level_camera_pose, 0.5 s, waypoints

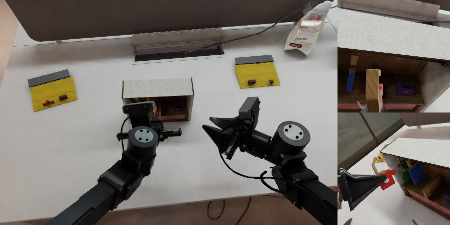R 105 551 283, -85 11 51, 50 48 72, 44. L -44 599 331, 14 38 92, 97 -25 -5, 6. Camera 756, 0 87 50, 100 0 0
R526638321415511551550548572044 L489650333514538592597475495006

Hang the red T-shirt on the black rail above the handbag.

R530639320416518552553550569044 L495656334501527596600491501000
